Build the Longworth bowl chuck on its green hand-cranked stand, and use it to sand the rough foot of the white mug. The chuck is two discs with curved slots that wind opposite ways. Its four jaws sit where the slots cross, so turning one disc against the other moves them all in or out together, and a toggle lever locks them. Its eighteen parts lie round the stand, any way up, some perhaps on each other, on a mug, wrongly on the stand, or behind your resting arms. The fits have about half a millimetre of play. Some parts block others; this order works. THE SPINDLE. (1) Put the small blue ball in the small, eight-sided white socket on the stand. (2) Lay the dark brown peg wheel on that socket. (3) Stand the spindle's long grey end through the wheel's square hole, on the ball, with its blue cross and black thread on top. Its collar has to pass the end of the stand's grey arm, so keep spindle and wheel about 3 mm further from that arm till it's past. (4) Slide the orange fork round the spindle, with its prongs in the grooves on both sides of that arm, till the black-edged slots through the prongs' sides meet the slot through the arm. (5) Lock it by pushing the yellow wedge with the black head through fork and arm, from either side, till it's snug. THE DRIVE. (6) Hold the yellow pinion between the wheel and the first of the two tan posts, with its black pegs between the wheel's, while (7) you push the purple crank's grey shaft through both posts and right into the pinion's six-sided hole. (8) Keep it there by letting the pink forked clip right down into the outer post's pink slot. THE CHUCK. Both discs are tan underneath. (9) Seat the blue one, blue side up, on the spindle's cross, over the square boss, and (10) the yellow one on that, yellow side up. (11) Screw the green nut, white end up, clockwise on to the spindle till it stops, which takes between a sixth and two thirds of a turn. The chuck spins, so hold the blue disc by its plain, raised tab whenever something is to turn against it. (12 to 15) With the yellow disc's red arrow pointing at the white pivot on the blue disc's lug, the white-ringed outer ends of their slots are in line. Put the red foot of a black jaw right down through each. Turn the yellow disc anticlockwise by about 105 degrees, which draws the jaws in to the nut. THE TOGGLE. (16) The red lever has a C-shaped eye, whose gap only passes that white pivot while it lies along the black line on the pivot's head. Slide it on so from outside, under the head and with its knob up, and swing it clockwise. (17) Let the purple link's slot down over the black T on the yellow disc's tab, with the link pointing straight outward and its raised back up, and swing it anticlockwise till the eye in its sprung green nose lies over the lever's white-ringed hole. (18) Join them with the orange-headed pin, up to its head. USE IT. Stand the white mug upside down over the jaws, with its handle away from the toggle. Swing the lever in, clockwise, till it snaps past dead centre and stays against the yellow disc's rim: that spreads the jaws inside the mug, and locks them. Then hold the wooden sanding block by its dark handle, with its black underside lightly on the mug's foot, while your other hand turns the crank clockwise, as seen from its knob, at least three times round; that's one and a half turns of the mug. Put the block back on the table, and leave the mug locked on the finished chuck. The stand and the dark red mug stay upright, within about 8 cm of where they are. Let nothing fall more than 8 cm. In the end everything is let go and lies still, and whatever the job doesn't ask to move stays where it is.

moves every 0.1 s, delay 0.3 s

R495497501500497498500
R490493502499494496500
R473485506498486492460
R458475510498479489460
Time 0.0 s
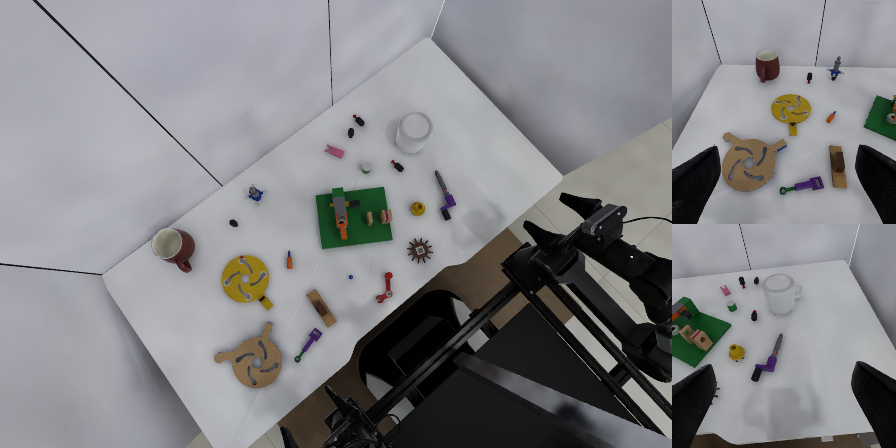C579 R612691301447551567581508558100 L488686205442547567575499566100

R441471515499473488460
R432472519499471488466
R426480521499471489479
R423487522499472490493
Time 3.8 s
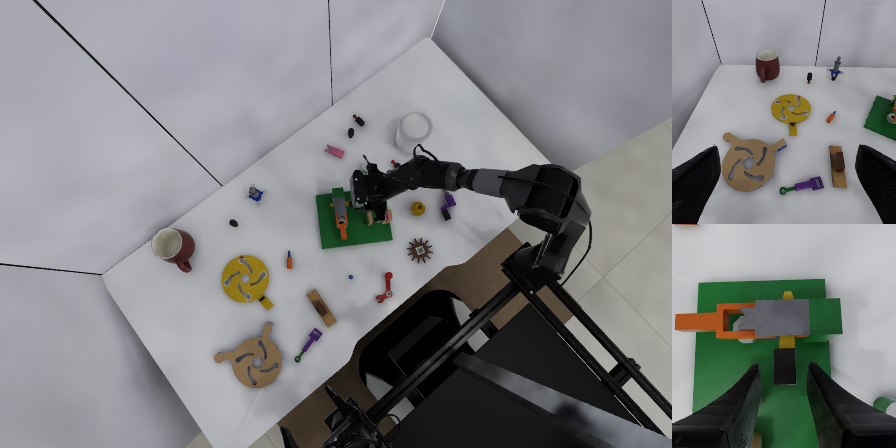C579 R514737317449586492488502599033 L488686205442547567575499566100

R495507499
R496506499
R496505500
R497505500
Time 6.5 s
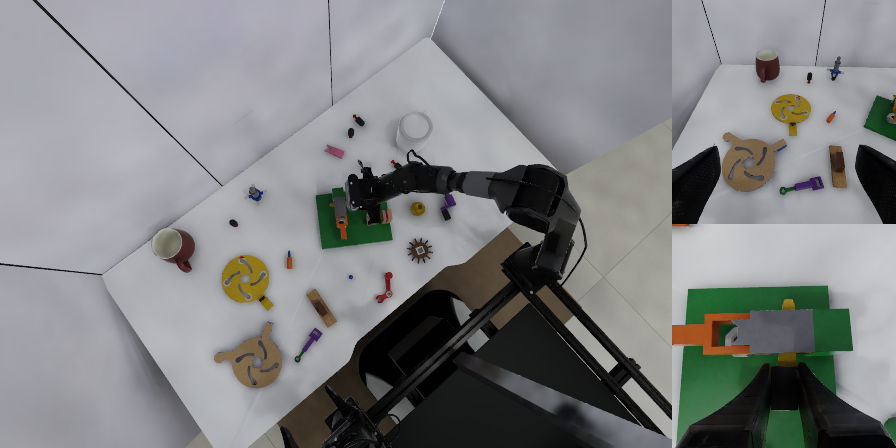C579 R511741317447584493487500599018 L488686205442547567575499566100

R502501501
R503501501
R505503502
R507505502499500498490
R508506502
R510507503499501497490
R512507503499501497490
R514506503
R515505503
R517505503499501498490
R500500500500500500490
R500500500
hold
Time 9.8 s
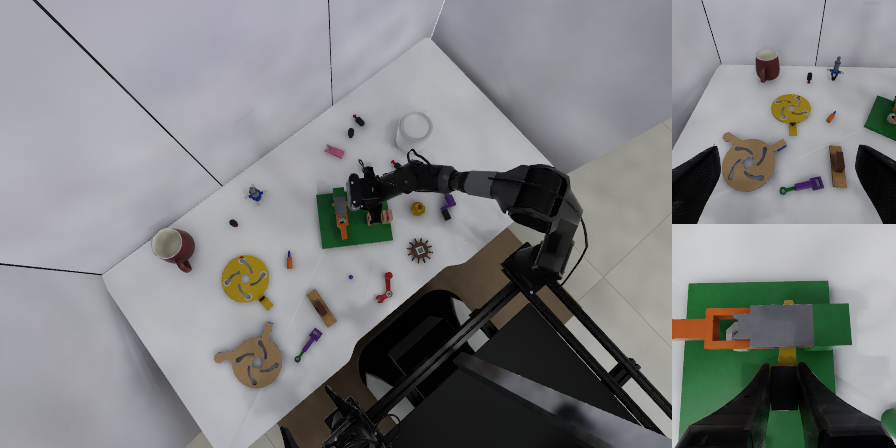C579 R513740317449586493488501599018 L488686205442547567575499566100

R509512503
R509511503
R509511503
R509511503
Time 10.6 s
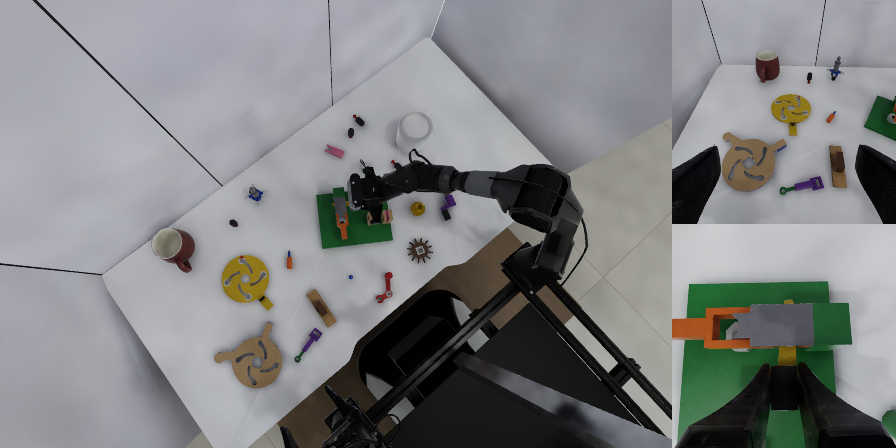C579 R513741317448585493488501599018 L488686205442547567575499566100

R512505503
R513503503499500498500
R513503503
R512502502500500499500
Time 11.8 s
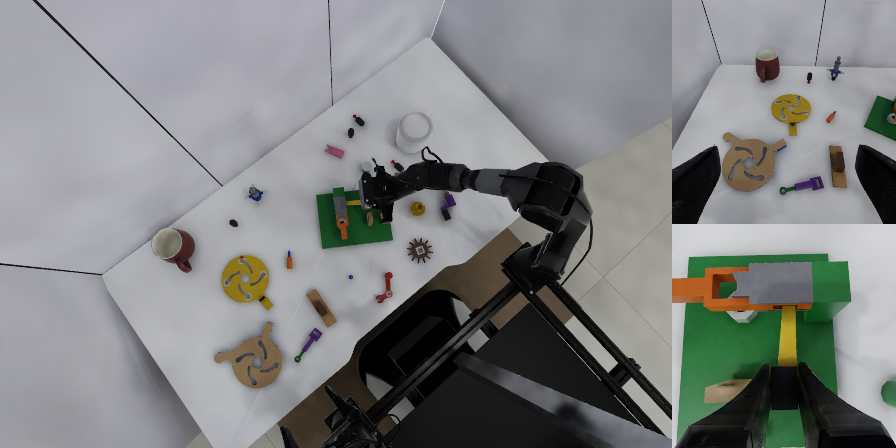C579 R521742318449586493488501599018 L488686205442547567575499566100

R501492500501499503500
R500489501502499504500
R498488501502500504500
R496488502502500504500
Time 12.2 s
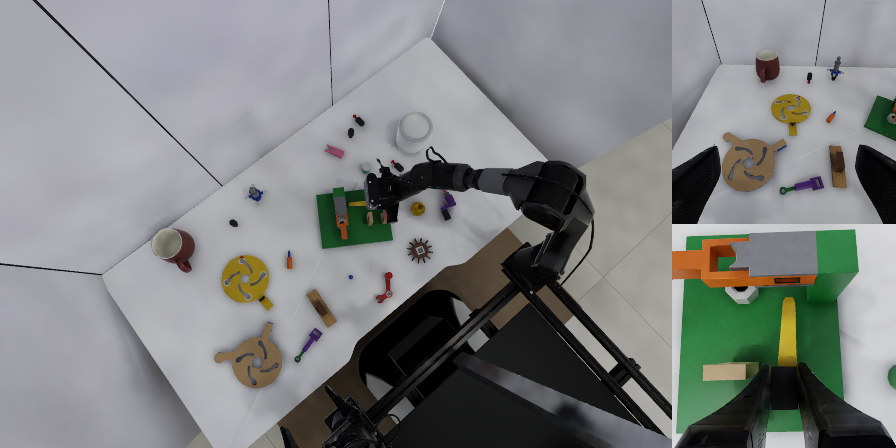C579 R525744318451587492488503599018 L488686205442547567575499566100

R494489502502500503500
R494489502502500503500
R493489501501500503500
R493489501502500503500
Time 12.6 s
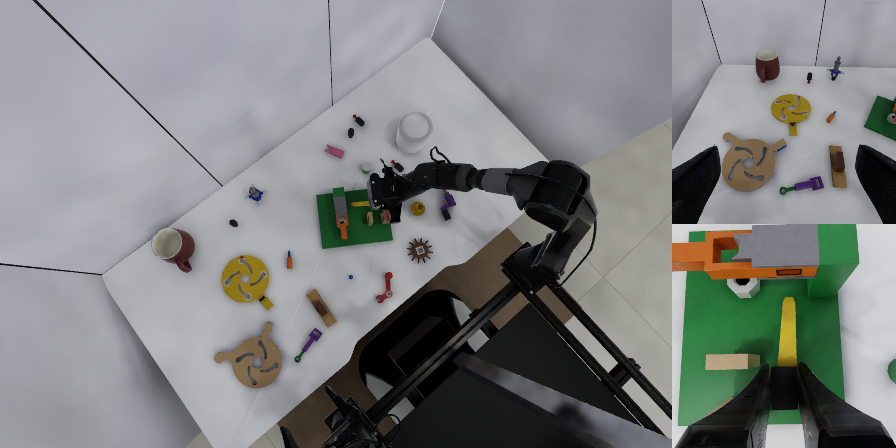C579 R526743318450586492488502599018 L488686205442547567575499566100

R494491501
R495493501
R496495501
R496497500
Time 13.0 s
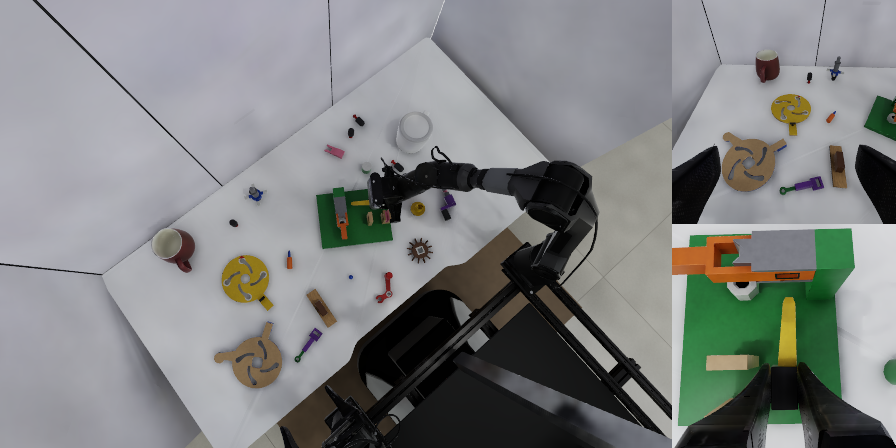C579 R525742318449586493488501599018 L488686205442547567575499566100

R497498499
hold
hold
hold
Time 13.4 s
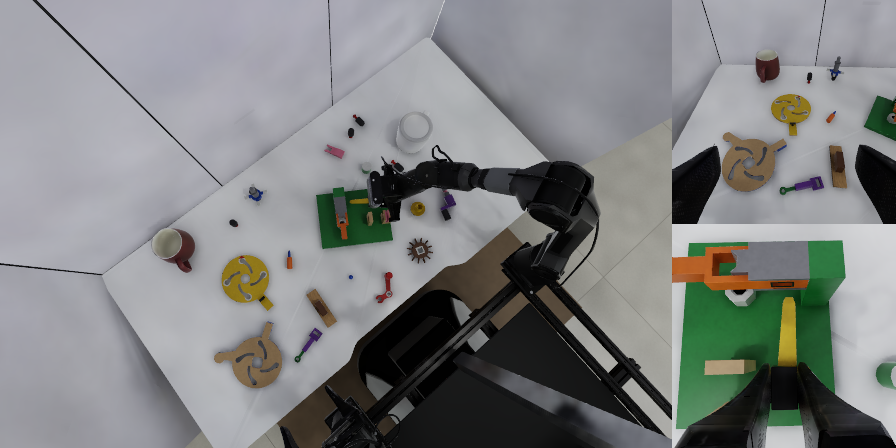C579 R525741319448585494488500599018 L488686205442547567575499566100

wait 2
R500504502500497500500
R500507503500493499500
R499514506500487499500
R501521507499485498500
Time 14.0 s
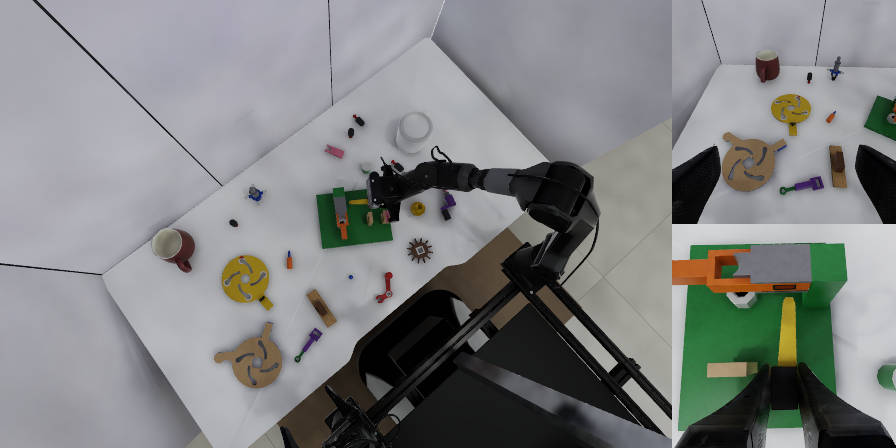C579 R524740319448585494487499599018 L488686205442547567575499566100

R503521505498486497500
R504519503498488497500
R503517501498490498500
R504516501498490498500
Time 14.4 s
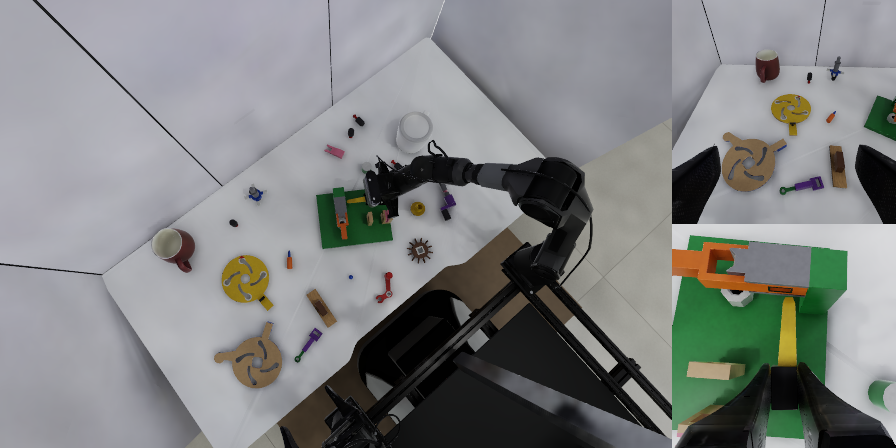C579 R523744321449585489474498597018 L488686205442547567575499566100

R504515501498491498500
R504515500497494498500
R505515499497496498500
R505513498498498498500
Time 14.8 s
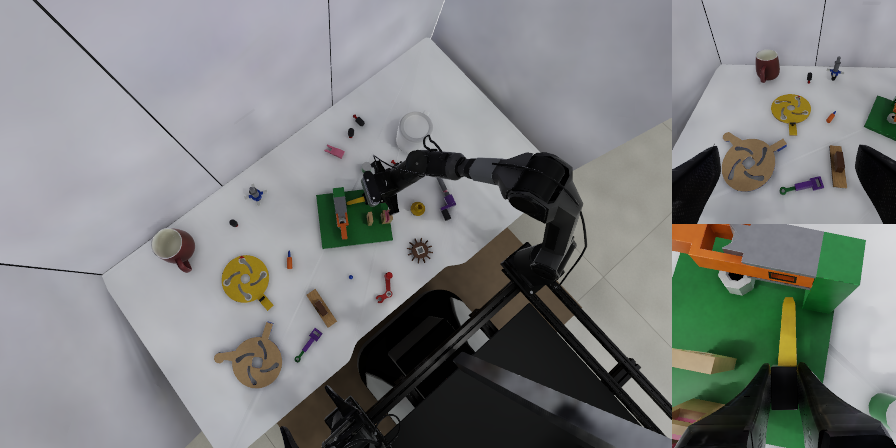C579 R522747322451586484465498594018 L488686205442547567575499566100

R505511498498499499500
R504510498
R504509499497500499500
R505509499497501498500
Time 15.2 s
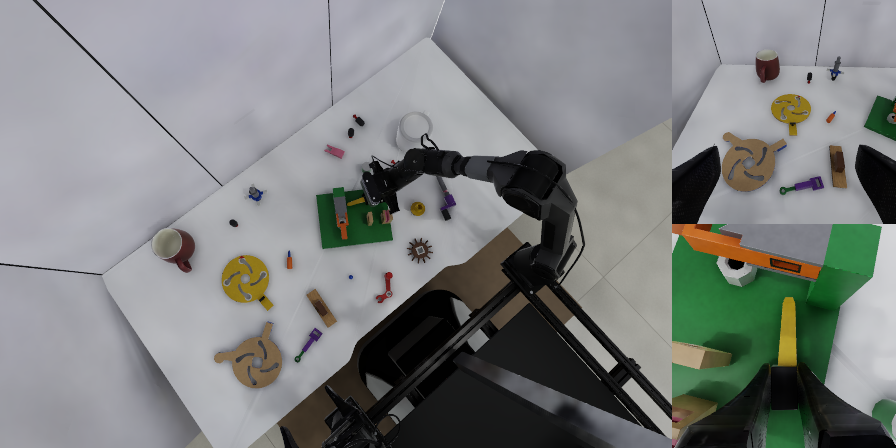C579 R522749322452586482462498592018 L488686205442547567575499566100

R506509499498501498500
R505508499498501498500
R505508499
R505507499
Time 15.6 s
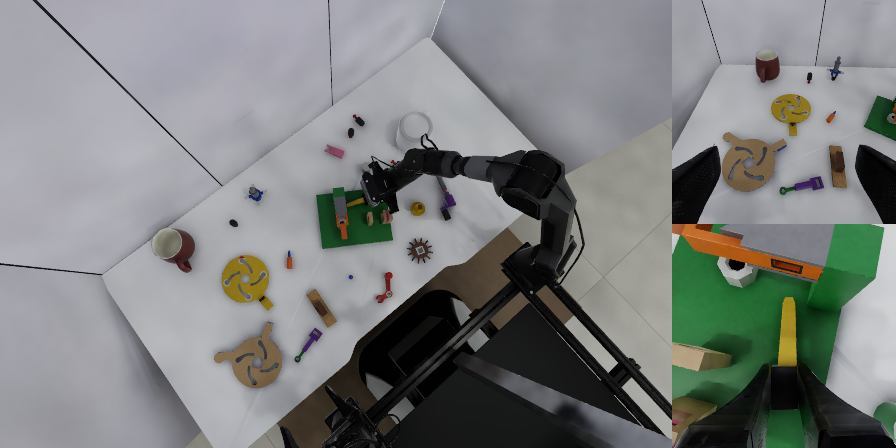C579 R522750322452586482462498592018 L488686205442547567575499566100

R504505499
R503503498
R502502498
R502502498
R502502498
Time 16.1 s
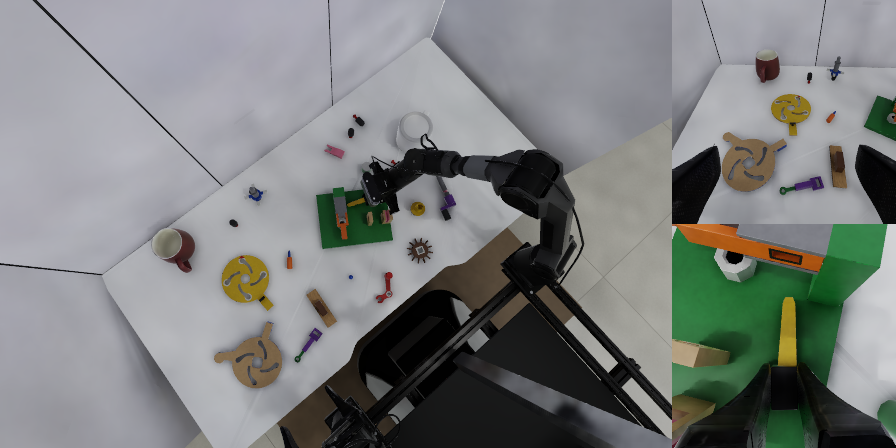C579 R523751322452586481462499593018 L488686205442547567575499566100

R502502499
R502502499
R502502498
R502502499
R502502499
R502502499
R502502499
R502501499
R501501499
R501501499
R501501499499499500515
R501501499500499500515
R499499500500499500509
R497497503
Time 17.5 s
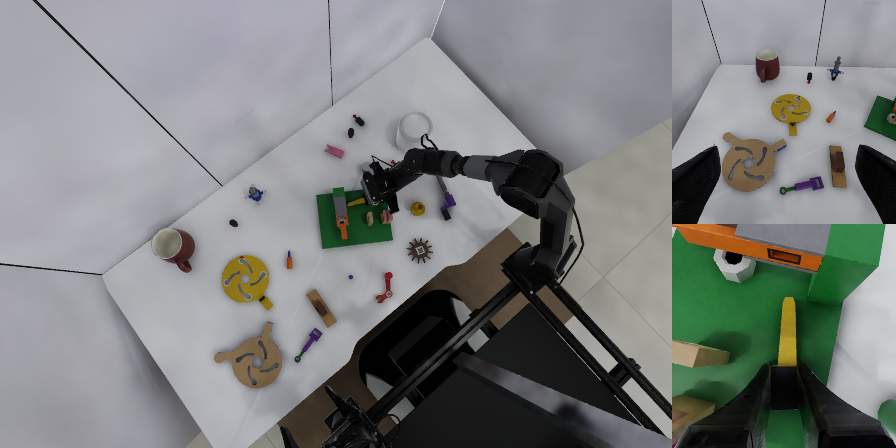C579 R524752322453586481463500593023 L488686205442547567575499566100

R497498503
R496497503
R496498503
R497498503
R497498502
R497498502
R497498502
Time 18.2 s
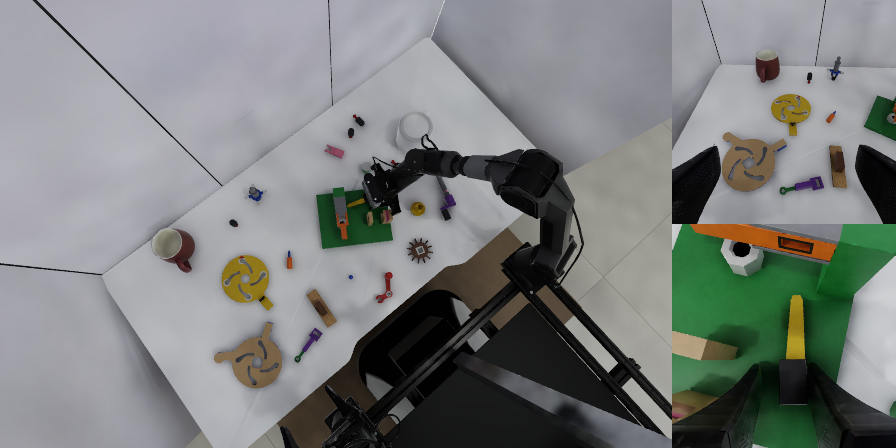C579 R524752321453586479462502592032 L488686205442547567575499566100

R498498501
R499498501
hold
hold
hold
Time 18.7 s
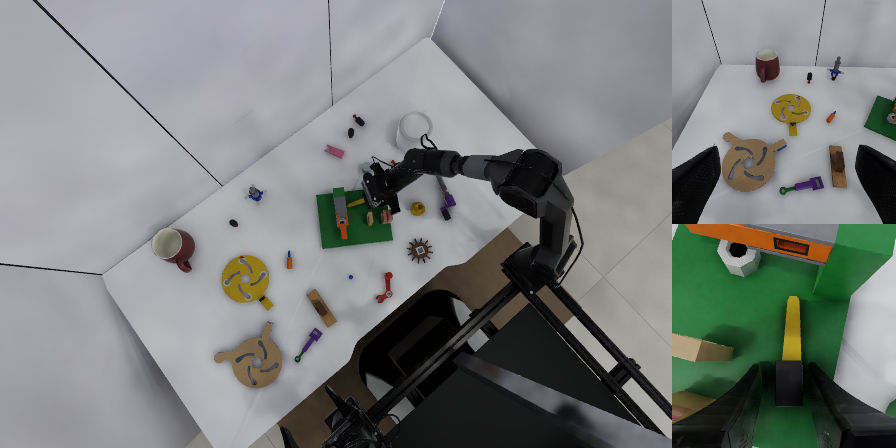C579 R524752322453586480462501592032 L488686205442547567575499566100

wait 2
R501497500 L498498507500502500500
R502494501 L496495514500504499500
R505490502 L493492528501508499460
R508485503 L491490539502511498460
R510483503 L491489543503512499460
R512484501 L492491545503511498462
R513486499 L494494546503510498474
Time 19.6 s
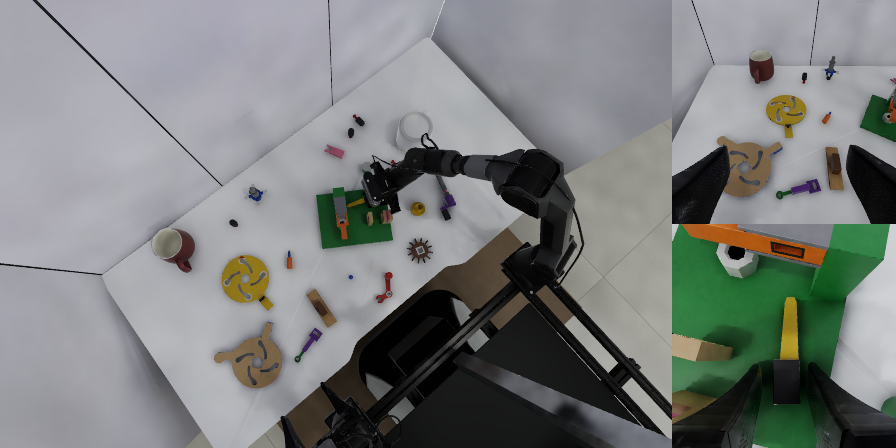C579 R524750323453586481462499593032 L487685211447548570579498561067

R514487498 L495496547503510498490
R512490497 L496496537502508499500
R510493497 L498499537502507499500
R509496496 L499502540502507498500
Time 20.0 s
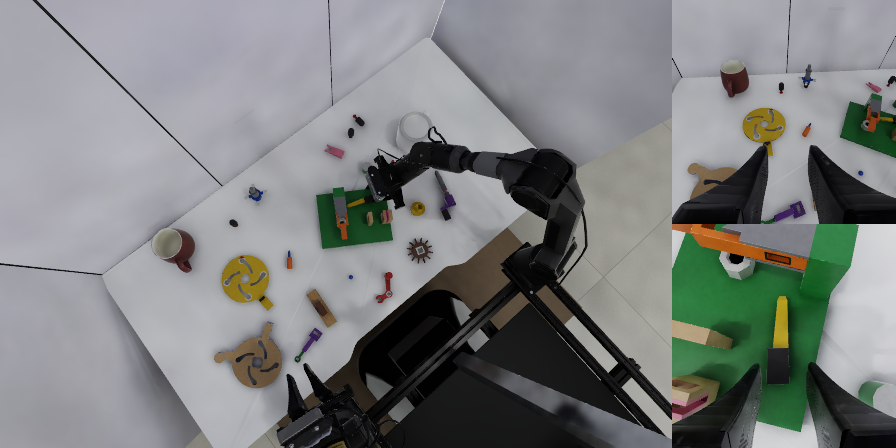C579 R526744325452586482462498593032 L484683225458548577586495551028

R509497496 L499502545503508498500
R508497496 L498501535502505499500
R507498496 L500504535502506499500
R506499496 L503506539503506498500
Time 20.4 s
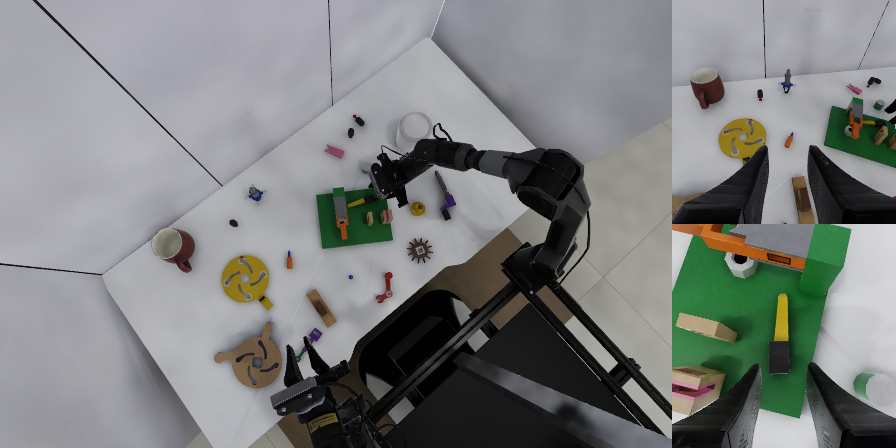C579 R527742325452586482462499593032 L484685237466549580590493542028

R505500496 L504508544503507499500
R505500496 L503505535503505499500
R504500497 L505508534502504499500
R503500498 L507511536502504499500
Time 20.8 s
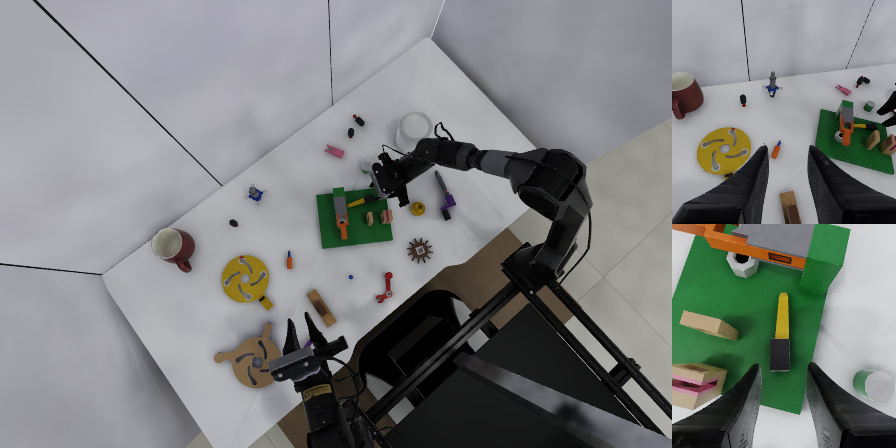C579 R528742325452586481462499593032 L485688249473549583593491536028

L509514540503505499500
L506509532503504500500
L507511531503504500500
L510515532502504500500
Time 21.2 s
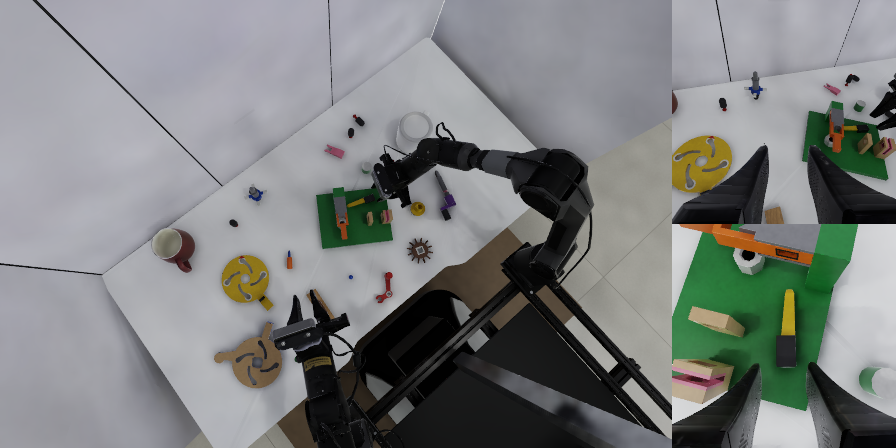C579 R529742324453586480462501592032 L487694259478550584594489531028

L512519536502504500500
L510513529502503501500
L510515527503502502500
L512519527502503502500
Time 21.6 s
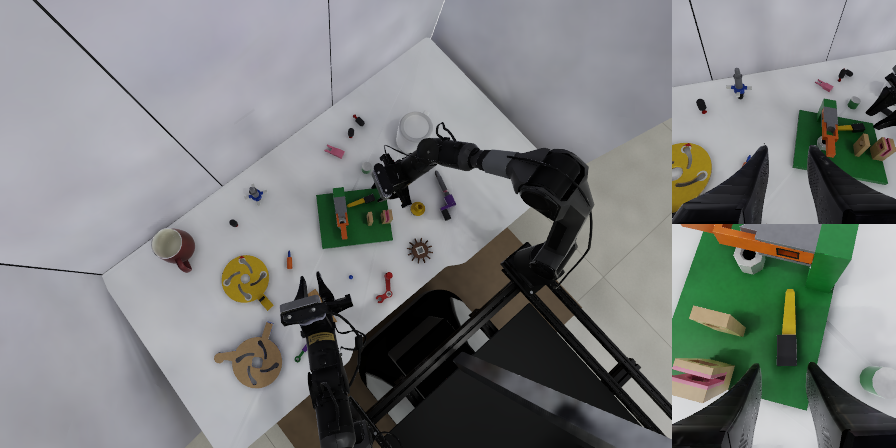C579 R529742324453586480462501592032 L490702269483552584596489526028

L515525529502503502500
L511519523502502501500
L513519521502502502500
L514522521502502502500
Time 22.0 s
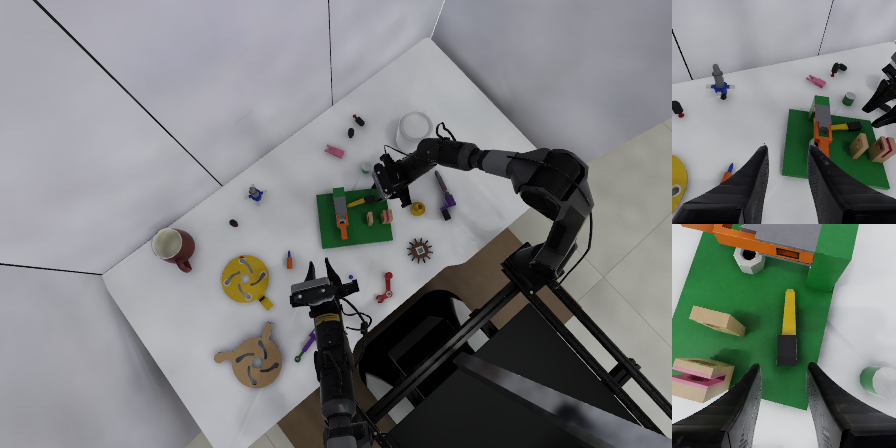C579 R529742324453586480462501592032 L495710276486552584597491522028

L517528522502503503500
L513522518502502503500
L512519515502502503500
L512517513502502503500
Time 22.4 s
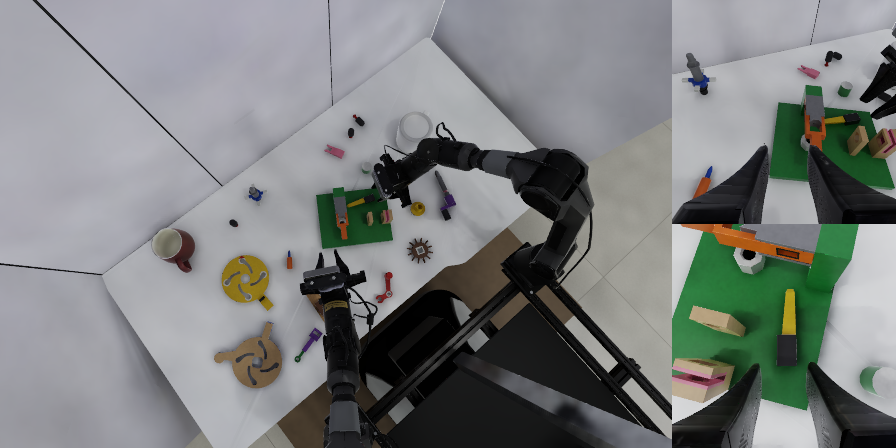C579 R529742324453586480462501592032 L500719282487552584598493519028

L512517511502502503500
L510515510502501503500
L508512509502501502500
L506509508
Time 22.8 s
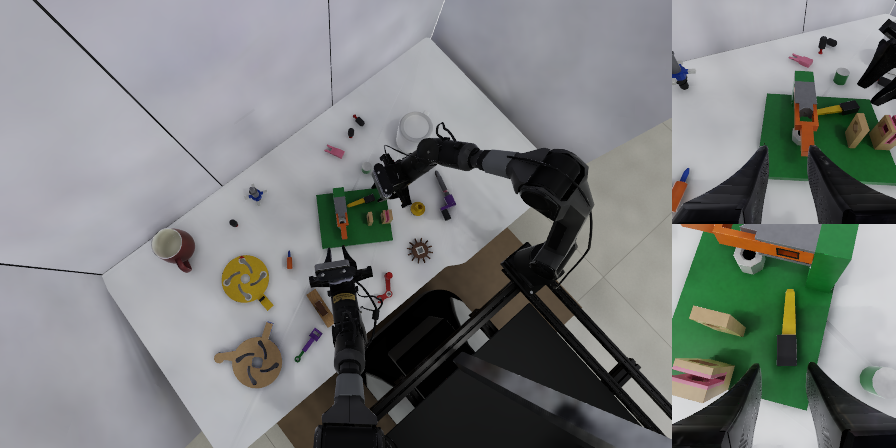C579 R529742324453586480462501592032 L504727284488553584599496516028

L505506507502501502500
L505505506
L504505506
L504505506
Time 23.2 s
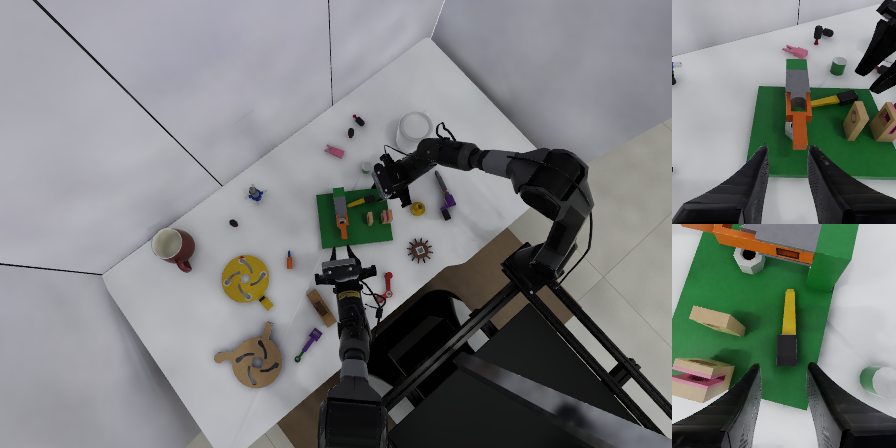C579 R529742324453586480462501592032 L506732286488553584599498515028

L504505506502500501500
L503502505
L502499505
L501498505
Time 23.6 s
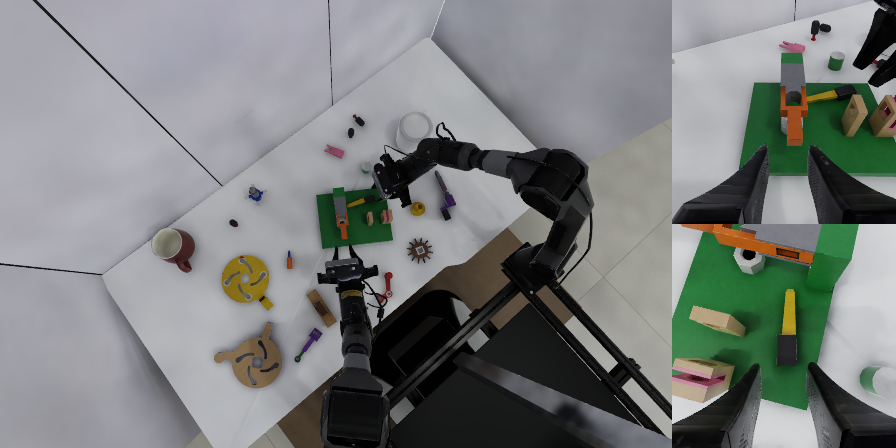C579 R529742324453586480462501592032 L508735286489552584599499514028

L500498504
L500498504
L500497504
L500498503
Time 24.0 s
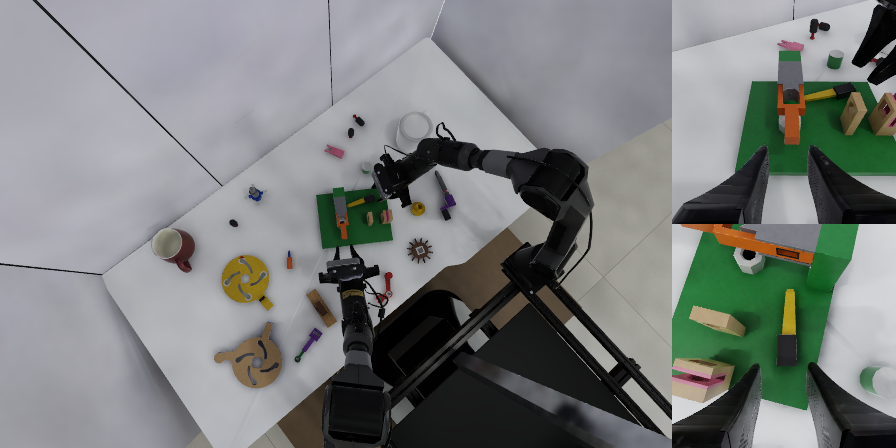C579 R529742324453586480462501592032 L508735286488552585599500514028

L500499502
hold
hold
hold
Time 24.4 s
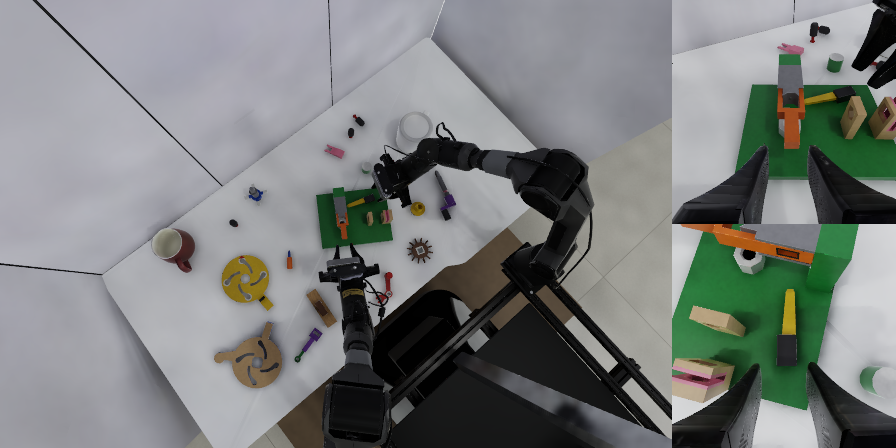C579 R529742324453586480462501592032 L508734287488551585599500514028

hold
L500501504
L500502507
L500505513501501500500
L500507515
L499508515
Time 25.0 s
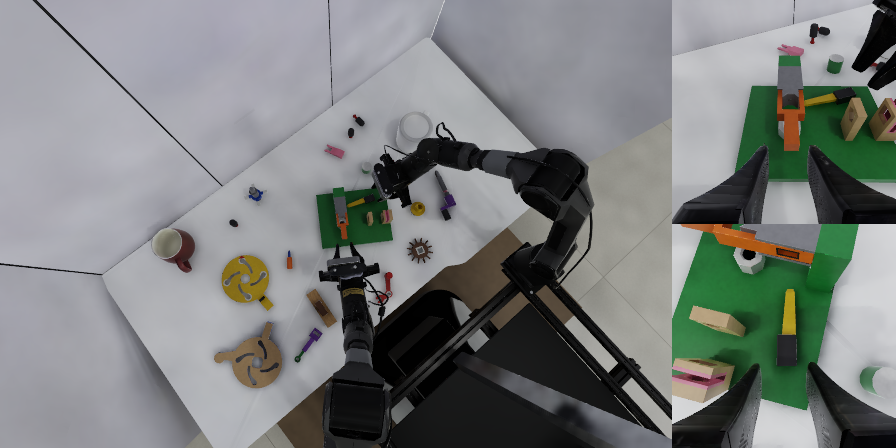C579 R529742324453586480462501592032 L508735288488550586599499514028

L498505511
L497504509
L497504508
L498504508
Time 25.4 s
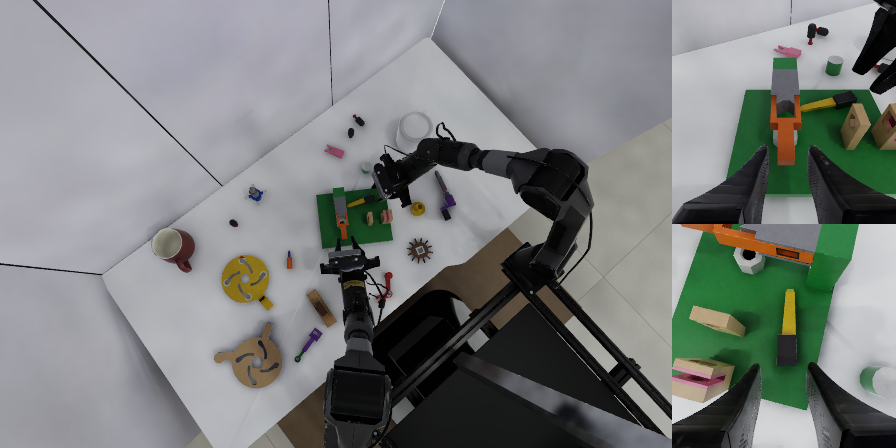C579 R529742324453586480462501592032 L508737293489550586599500513028

L498504507
L498504506
L498504505
L498504505
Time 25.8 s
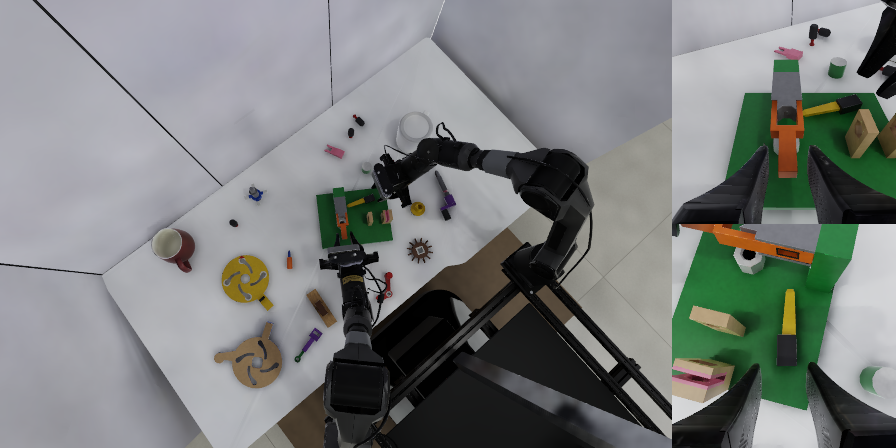C579 R529742324453586480462501592032 L508738296488550586599500514028

L498503503
L498503501
L498502500
L498502499
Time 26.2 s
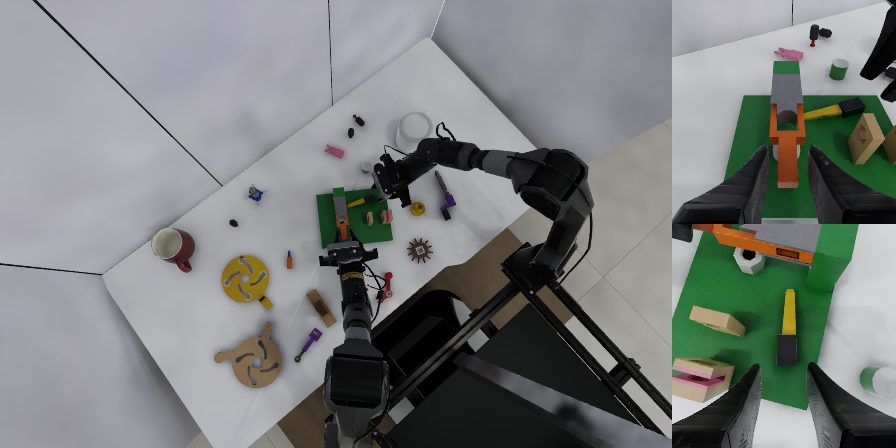C579 R529742324453586480462501592032 L508739297488549586599500514028

hold
L499502499
hold
L500501499499500500482
L500501499499500500482
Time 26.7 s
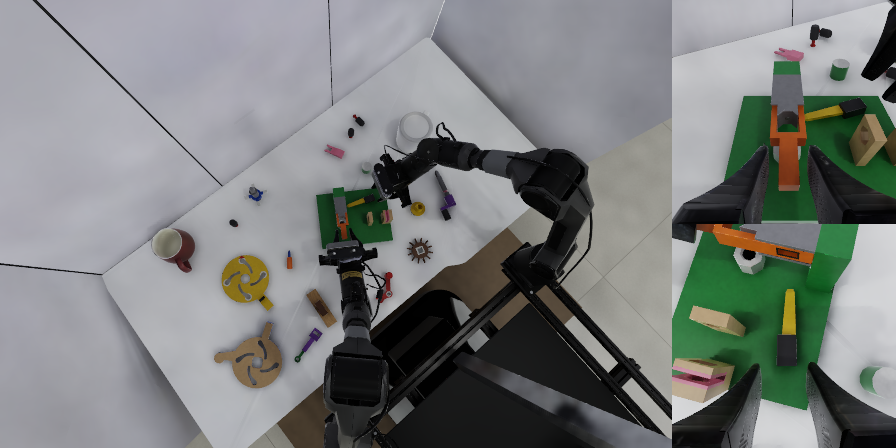C579 R529742324453586480462501592032 L507739298488549586599500513028

L500501500500500500490
hold
hold
hold
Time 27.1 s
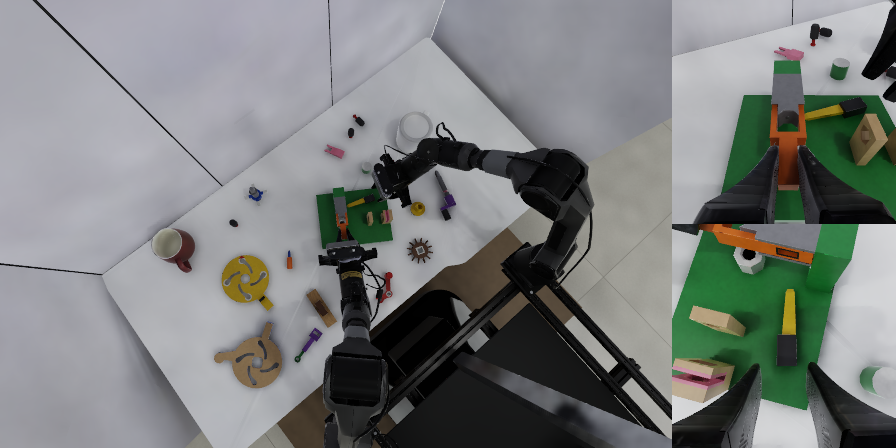C579 R529742324453586480462501592032 L507739297489550586599500513014

L500500500500500500506
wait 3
L501502498
L502503496499500500500
L502503493
L502503490
L502503491
L503503488
L503502487
L503502486
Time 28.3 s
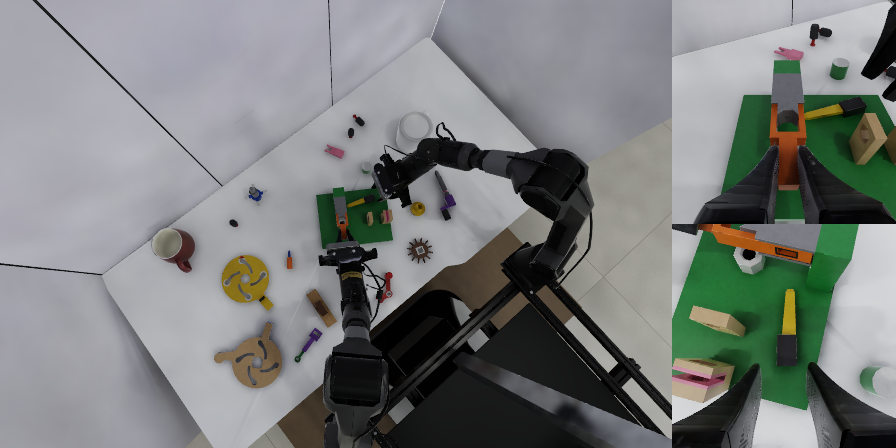C579 R529742324453586480462501592032 L507739297488549586599500513014

L503502486
L503502486
L503502487
L502502486
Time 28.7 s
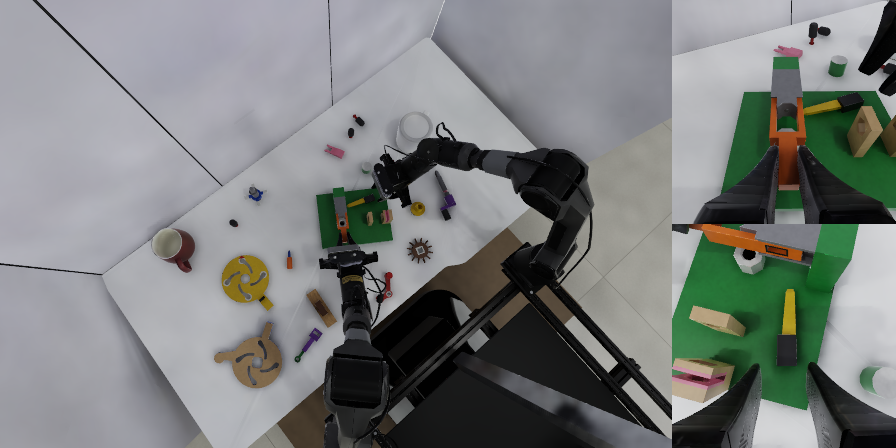C579 R529742324453586480462501592032 L508739295489549586599500513014

L502502486
L502501487
L502501487
L503501486
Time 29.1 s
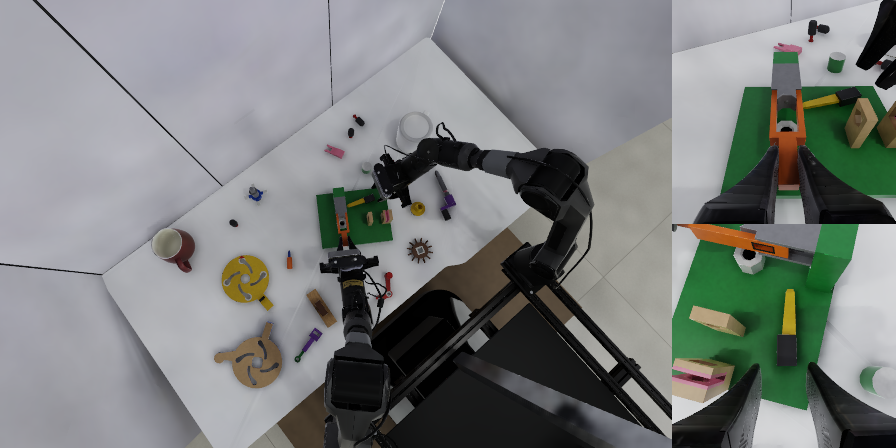C579 R529742324453586480462501592032 L508740292489549586599500513014

L503501487
L502500487
L502500487
L502500488
